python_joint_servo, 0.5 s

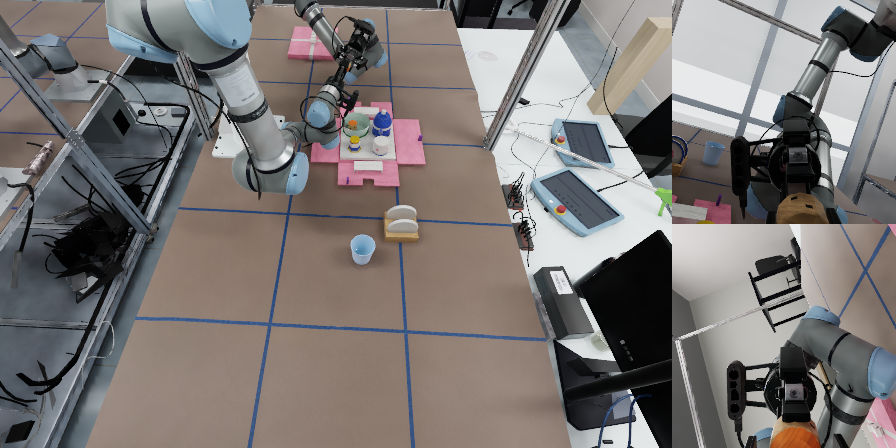R joints 18 -44 64 23 86 122, 379 140 242, 27 96 0, -33 9 -94, 60. L joints -41 -126 -55 -242 -129 -55, 384 158 241, -27 -96 0, -91 25 34, 41. Camera 401 -1120 1004, -2 56 -83, 100 4 0
right.servo_j([0.317, -0.766, 1.118, 0.395, 1.509, 2.130])
right.gripper.move(0.060)
left.servo_j([-0.720, -2.200, -0.966, -4.229, -2.255, -0.965])
left.gripper.move(0.041)

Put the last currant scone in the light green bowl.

right.servo_j([0.318, -0.764, 1.112, 0.399, 1.510, 2.130])
right.gripper.move(0.049)
left.gripper.move(0.040)
